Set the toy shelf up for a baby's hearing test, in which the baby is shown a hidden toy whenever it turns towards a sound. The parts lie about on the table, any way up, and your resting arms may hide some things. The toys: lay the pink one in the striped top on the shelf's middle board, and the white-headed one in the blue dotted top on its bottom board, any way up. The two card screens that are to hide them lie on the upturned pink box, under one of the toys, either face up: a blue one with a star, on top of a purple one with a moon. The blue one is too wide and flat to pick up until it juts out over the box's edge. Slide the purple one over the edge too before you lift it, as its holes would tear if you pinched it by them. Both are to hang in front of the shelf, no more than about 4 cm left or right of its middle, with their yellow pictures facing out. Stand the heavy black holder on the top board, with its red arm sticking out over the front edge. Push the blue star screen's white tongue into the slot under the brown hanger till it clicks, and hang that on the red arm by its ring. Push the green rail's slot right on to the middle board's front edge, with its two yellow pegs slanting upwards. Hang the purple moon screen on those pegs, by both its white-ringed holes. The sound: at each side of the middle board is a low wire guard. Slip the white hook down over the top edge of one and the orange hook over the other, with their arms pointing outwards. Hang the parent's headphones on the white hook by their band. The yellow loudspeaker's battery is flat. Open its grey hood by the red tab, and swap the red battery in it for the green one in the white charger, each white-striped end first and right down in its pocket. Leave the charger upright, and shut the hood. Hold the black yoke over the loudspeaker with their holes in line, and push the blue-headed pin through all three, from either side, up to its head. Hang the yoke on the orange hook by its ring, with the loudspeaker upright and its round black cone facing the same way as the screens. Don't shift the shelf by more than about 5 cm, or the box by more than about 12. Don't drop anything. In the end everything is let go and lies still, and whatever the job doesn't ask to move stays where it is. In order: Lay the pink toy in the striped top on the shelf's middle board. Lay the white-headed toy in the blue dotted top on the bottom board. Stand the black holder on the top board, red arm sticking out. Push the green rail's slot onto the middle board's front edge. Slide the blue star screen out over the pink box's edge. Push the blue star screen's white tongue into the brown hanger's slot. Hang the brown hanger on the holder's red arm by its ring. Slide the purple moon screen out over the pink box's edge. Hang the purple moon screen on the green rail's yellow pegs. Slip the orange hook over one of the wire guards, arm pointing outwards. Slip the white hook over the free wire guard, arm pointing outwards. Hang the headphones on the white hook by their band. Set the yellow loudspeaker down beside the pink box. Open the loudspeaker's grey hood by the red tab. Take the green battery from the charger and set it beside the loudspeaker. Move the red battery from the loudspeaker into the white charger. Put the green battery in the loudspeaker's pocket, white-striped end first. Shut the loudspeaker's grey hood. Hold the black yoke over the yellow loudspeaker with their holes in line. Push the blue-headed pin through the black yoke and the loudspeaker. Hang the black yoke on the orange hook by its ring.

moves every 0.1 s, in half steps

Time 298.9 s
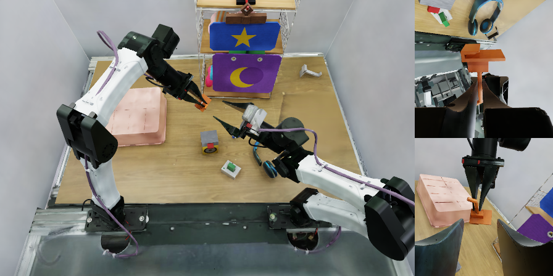C561 R506650352414479546550455574046 L497656362560580492561461569006

R500508502 L505438482491494474496
R500508502 L505440482493494474496
R500508502 L503444482497494478496
R500508502 L501450484499496480496
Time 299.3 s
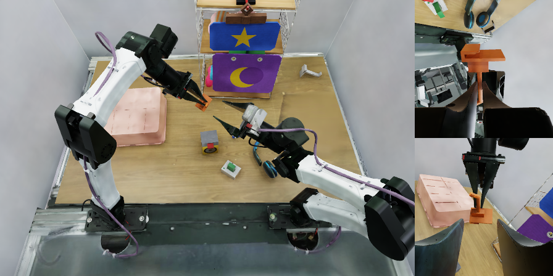C561 R506650352414479546550455574046 L497654361563577491558462572006

R500508502 L501452488501498482496
R500508500 L502458490503500482496
R500508500 L500460490503500482496
R500508500 L500460490503500484496
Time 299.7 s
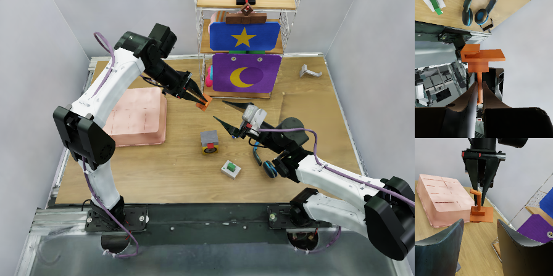C561 R506650352414479546550455574046 L497653361564576490557461573006

R500508500 L500464492503498486496
R500506500 L502472494502500490496
R500506500 L502486496500500494496
R500506500
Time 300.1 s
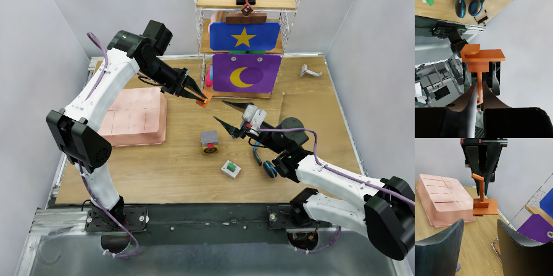C561 R506650352414479546550455574046 L497647360569572492554457572006

R500506500 L502506502
R500506500 L500508504
R500506500 L500508502
R500506500 L500508502
R500506500 L500508502
R500504500 L500506502
